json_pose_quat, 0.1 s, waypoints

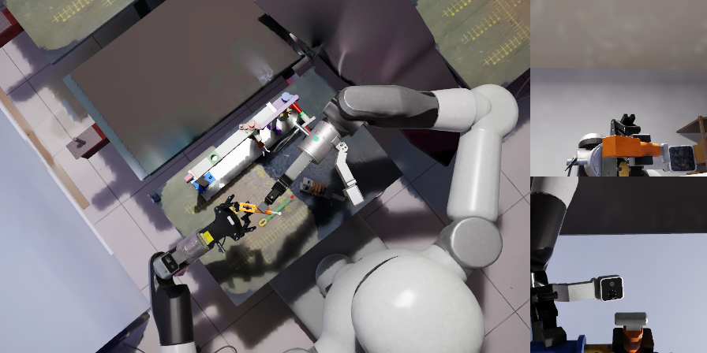R 340 60 399, -17 99 0, 1 0 100, 13. L 359 95 330, -8 -86 50, -100 9 0, 14. Camera 329 67 1302, 6 -5 -100, -63 -77 0
{"right": {"position": [0.340, 0.060, 0.399], "rotation": [0.065, 0.055, -0.705, -0.704], "gripper": 0.013}, "left": {"position": [0.359, 0.095, 0.330], "rotation": [0.637, 0.337, -0.371, 0.585], "gripper": 0.014}}

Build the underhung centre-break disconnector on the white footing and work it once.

{"right": {"position": [0.339, 0.061, 0.395], "rotation": [0.057, 0.059, -0.706, -0.704], "gripper": 0.000}, "left": {"rotation": [0.638, 0.338, -0.371, 0.584], "gripper": 0.000}}
